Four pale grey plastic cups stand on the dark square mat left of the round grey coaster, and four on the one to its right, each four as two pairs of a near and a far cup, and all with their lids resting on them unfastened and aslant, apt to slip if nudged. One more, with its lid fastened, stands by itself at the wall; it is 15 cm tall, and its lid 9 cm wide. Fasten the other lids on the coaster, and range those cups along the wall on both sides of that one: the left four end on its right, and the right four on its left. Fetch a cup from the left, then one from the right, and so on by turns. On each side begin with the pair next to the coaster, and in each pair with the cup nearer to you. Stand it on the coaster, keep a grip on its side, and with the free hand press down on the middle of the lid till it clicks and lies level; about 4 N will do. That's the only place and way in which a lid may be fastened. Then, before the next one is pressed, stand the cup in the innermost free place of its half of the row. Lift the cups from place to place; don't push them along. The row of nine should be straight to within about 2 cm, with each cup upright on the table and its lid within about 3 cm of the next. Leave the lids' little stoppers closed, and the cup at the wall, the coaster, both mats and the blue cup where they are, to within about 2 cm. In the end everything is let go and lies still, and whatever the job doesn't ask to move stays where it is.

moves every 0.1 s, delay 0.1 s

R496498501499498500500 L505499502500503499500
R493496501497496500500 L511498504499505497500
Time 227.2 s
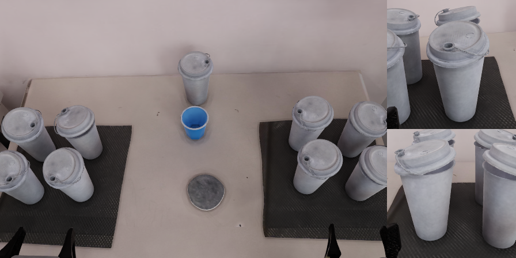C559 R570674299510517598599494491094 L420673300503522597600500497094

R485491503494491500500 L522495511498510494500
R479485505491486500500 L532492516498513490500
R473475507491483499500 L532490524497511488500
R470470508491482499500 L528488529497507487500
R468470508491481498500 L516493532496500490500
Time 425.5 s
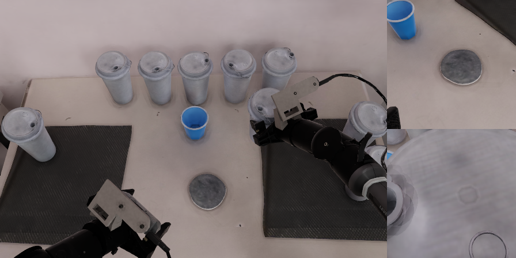C559 R534672364468561572590495544074 L472663307553563557574498433093

R527503523496504502500
R526503523496504502500
R526503523497504502500
R527504523497504502500
R527504523497504502500
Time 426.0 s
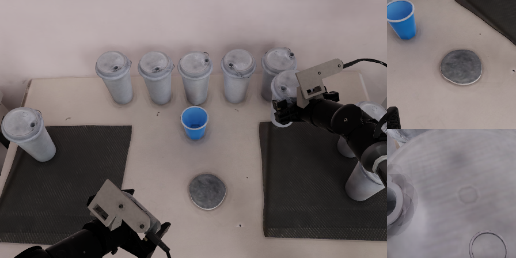C559 R548672376475562575593495535074 L472663307553563557574498433093

R527505523497504502500
R528506522497505502500
R527506522497505503500
R526508523497506503500
R525510524497507503500
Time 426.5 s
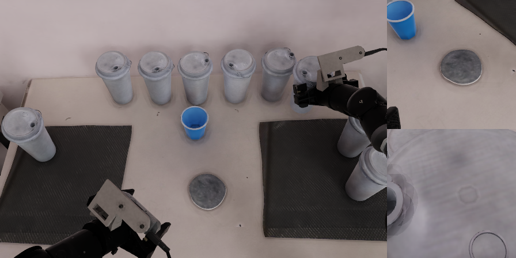C559 R563674388483562577597495526074 L472663307553563557574498433093

R523510523498508503500
R516512524498508503500
R510511523499508502500
R505508522500508502500
R502504518501506501500
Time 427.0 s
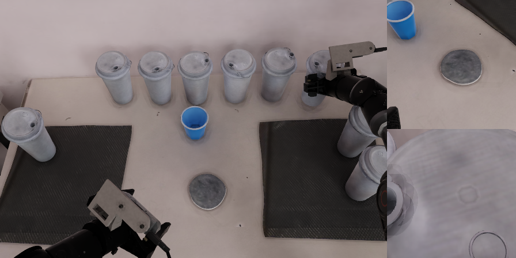C559 R573682399492564576599497513074 L472663307553563557574498433093

R498501514501504501500
R495499511501503501500
R494497508
R494495507
R495495505502500501500
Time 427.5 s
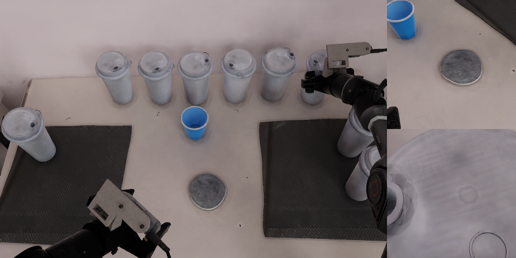C559 R575687404497565576600498506074 L472663307553563557574498433093

R495497503
R494500502
R494502501
R494502500
R493501498
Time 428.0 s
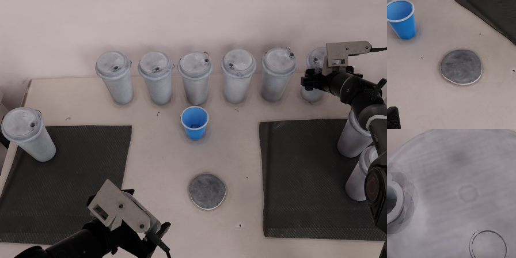C559 R575687406498563578600497504074 L472663307553563557574498433093

R493501497
R493501497
R493501497
R493501497
R493502497
R494502497
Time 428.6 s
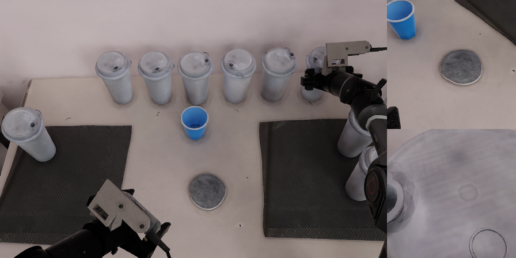C559 R575687406498562578600497505074 L472663307553563557574498433093

R495502497
R496501497
R498502497
R498502498
R499501498
R499501498
R499501498
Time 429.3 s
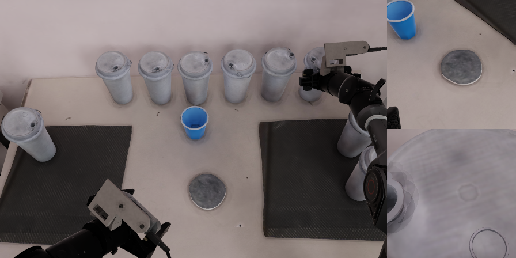C559 R574687406497563578600497506074 L472663307553563557574498433093

hold
hold
hold
hold
R501501500500501500520
R501501500500501500520
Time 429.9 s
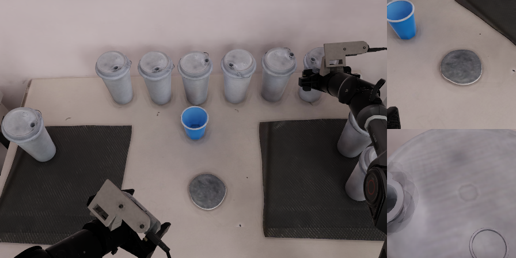C559 R573688406497563577600498506077 L472663307553563557574498433093

R501497502501501499512
R504490506504501498500
R505484501504501498500
R505481496504500499500
R505477490504501499500
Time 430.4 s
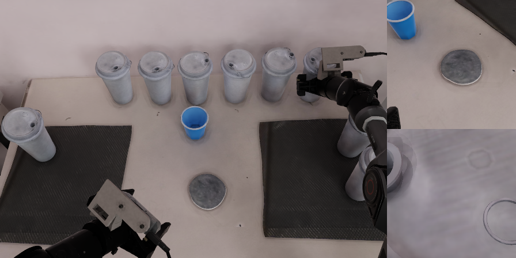C559 R572690404496566575600499506093 L472663307553563557574498433093

R505475486503500499500
R505471483
R506469481
R505460473500501500500
R505453467499502500500
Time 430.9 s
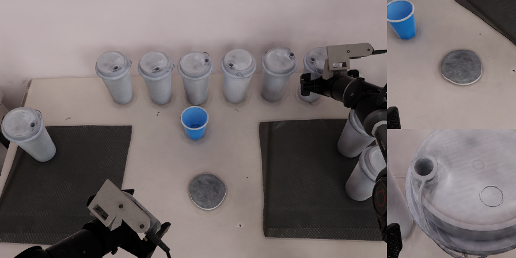C559 R572681397496565576600498507093 L472663307553563557574498433093

R507452457499504500500
R509456450501505499500
R511469451502506499500
R511480455502506500500
R511487459503506500500
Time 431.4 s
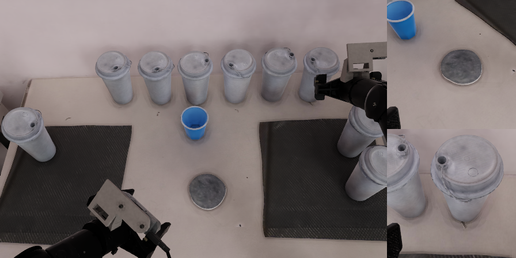C559 R573662379500564577600498503093 L472663307553563557574498433093

R509494474502505500500
R511495475503505499500
R513496472504506499500
R514496465504507499500
R512498477503505499500
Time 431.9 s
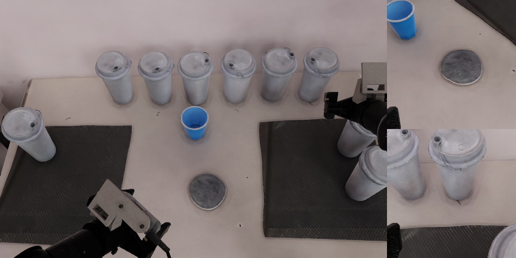C559 R575657364504562579600498496093 L472663307553563557574498433093

R512500477503505499500
R513503473503506499500
R514505466503507499500
R512505477502505499500
R513507478502505499500
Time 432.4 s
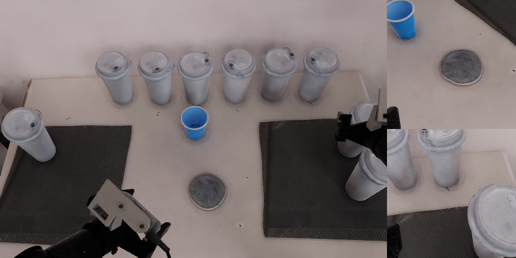C559 R578655349510558581599498489093 L472663307553563557574498433093

R514510474502505499500
R515512467503506499500
R512511479502505499500
R510515480502505499500
R511520478502506499500
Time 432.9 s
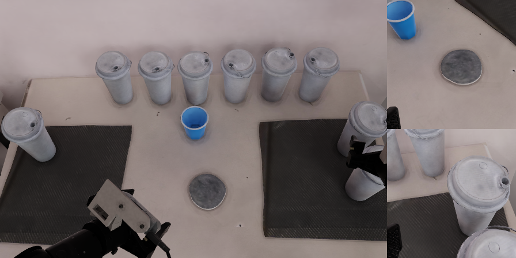C559 R582655335516554583598498483093 L472663307553563557574498433093

R513525471501507499500
R512520482500505499500
R510526486500504498500
R508533487501504498500
R508539484501504499500
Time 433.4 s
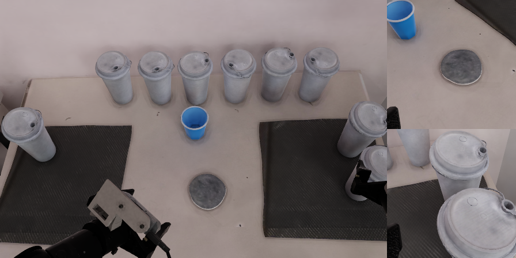C559 R584662323522551584597498476093 L472663307553563557574498433093

R507540489501504499500
R506536495501503499500
R504531500
R504526501500502499500
R504523502
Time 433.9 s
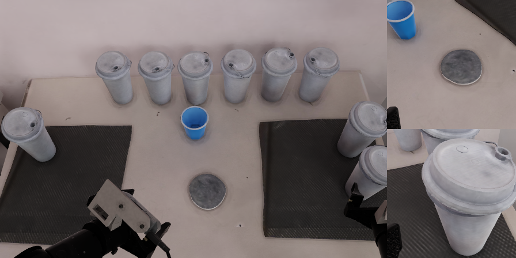C559 R584674317525547585596498473093 L472663307553563557574498433093

R504521503
R504519504498502500500
R504519504
R503520504
R503520503497501499500
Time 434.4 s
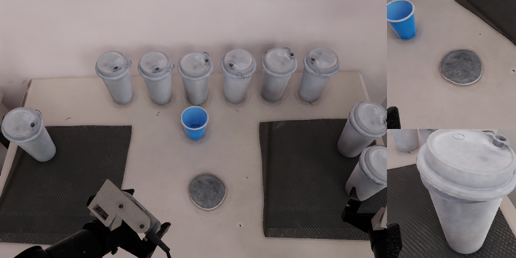C559 R585677316527544586596498471093 L472663307553563557574498433093

R503520503
R502518503497500499500
R502515504497500500500
R501513504497500500500
R501512504496500500500
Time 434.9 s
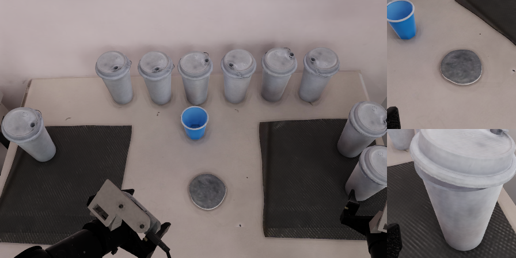C559 R585680316528543586595499469093 L472663307553563557574498433093

R502512504496500500500
R502512504496500500500
R502512504496500500500
R501509503496500500500
R501507502497500499500
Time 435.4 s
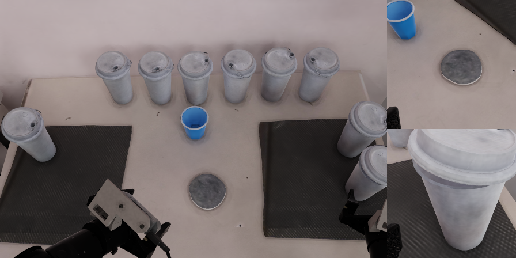C559 R585682317528544585595499469093 L472663307553563557574498433093

R501504501
hold
hold
hold
hold
